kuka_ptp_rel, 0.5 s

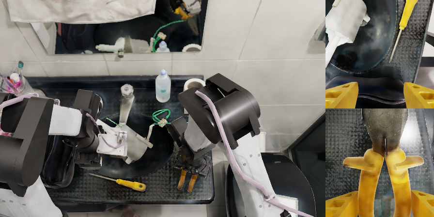R joints 31 139 45 5 4 51, 238 -99 45, 6 -4 -100, -35 -94 2, 52. L joints -9 105 37 -19 3 81, 246 184 169, 5 -5 -100, -100 1 -5, 47. Camera -47 -2 1027, 45 0 -89, -1 -100 0

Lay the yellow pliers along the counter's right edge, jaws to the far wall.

R: PTP_REL {A1 -5.52, A2 1.45, A3 1.52, A4 0.89, A5 -0.98, A6 -16.09}
R: GRIP(11.4)
L: PTP_REL {A1 -17.09, A2 6.31, A3 0.95, A4 2.66, A5 -5.68, A6 -11.29}
L: GRIP(47.3)
